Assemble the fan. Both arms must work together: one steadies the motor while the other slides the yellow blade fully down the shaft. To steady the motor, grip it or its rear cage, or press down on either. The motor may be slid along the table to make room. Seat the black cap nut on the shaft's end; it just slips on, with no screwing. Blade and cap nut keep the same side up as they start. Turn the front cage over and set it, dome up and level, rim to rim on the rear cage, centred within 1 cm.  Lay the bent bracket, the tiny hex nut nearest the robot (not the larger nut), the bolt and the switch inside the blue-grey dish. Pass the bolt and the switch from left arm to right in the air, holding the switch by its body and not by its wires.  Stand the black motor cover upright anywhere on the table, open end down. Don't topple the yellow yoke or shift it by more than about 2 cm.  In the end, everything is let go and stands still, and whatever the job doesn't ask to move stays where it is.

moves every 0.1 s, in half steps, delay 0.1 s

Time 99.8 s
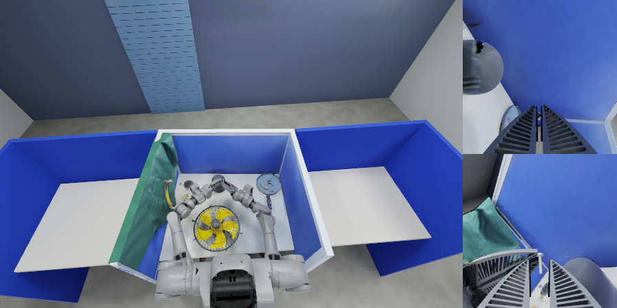C552 R472808433425500566551564558026e531784295 L470806436564521574514402515005e417784293

R500500500500500500494
R500498500500500500494
R502498500500500500494
R500498500500500500494
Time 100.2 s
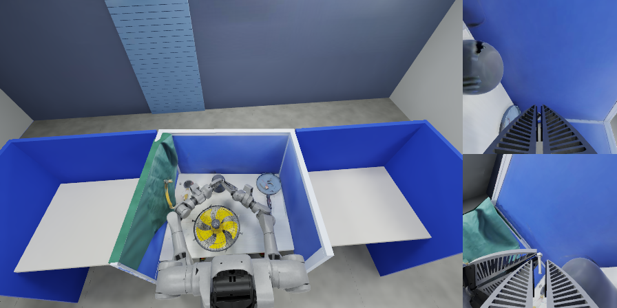C552 R472808433425500566551564558016e531784295 L470806436564521574514402515005e417784293

R500500500500498500495
R500500500500498500495
R500500498500500500495
R498502498500500500495
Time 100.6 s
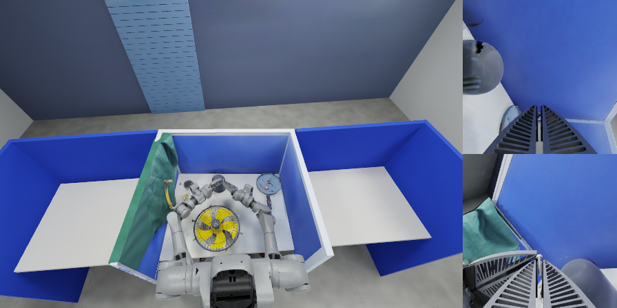C552 R473808434425500566551564558006e531784296 L470806436564521574514402515005e417784293

hold
hold
hold
R500500498500500500507
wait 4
L500500502500498500518
L500500502500498500518
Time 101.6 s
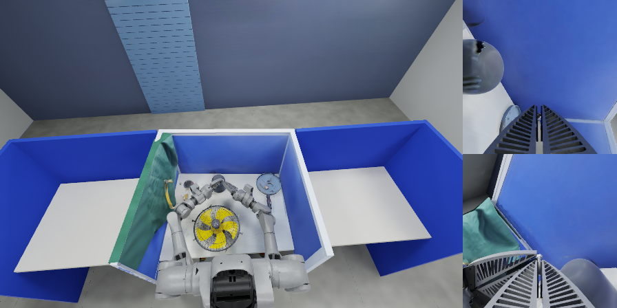C552 R472808433425500566551564558004e531784296 L470806436564521574514402515008e417784293

L502502500500500500512
L502504498
R524506493500504496500 L480498491
R549512486498506492500 L459490486e461492488
